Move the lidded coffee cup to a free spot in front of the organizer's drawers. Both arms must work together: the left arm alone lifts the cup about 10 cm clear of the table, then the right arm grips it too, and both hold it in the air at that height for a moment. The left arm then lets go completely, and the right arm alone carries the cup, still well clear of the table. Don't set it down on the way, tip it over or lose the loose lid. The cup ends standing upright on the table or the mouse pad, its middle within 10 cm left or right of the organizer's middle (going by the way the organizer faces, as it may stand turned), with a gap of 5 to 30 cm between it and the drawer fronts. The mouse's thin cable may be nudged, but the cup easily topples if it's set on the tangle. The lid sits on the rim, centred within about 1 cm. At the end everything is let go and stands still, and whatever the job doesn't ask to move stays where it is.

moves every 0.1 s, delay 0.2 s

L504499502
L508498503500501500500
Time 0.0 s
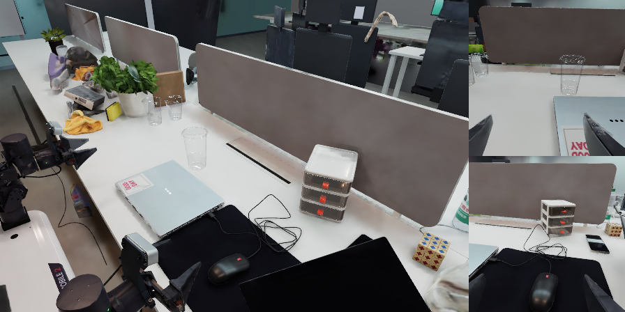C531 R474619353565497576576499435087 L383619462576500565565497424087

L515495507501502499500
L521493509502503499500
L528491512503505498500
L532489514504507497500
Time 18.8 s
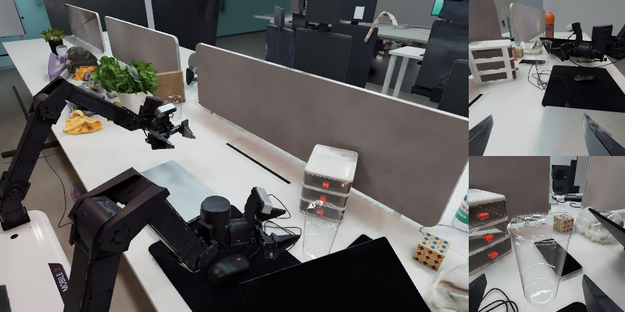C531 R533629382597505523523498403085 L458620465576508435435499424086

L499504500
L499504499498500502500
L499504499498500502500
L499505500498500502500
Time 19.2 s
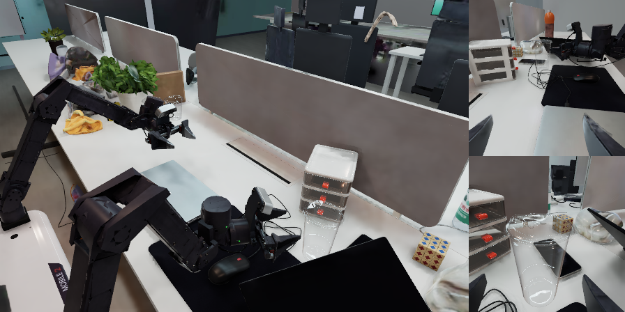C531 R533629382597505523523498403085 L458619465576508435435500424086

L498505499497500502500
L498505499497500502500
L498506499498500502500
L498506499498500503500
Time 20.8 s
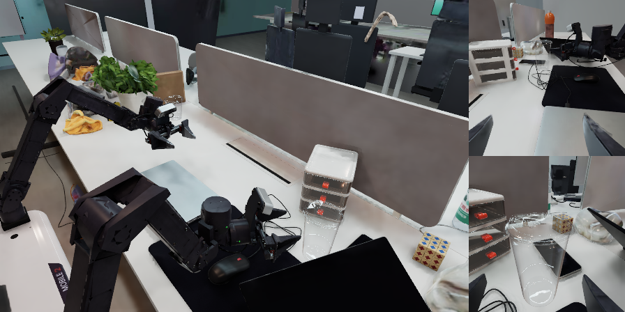C531 R534630382597505523523498403085 L458619465576508435435500424086

L498505499
L498505499
L498505499498500502500
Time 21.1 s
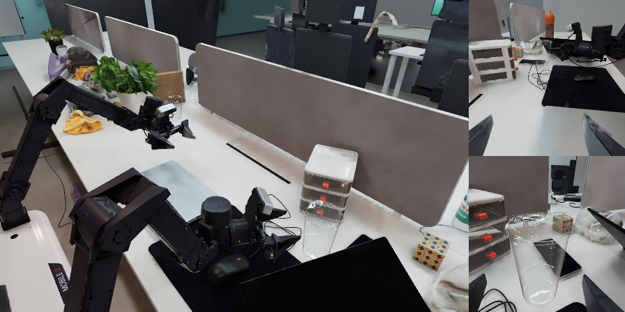C531 R534630382597505523523498403085 L458619465576508435435500424086

done
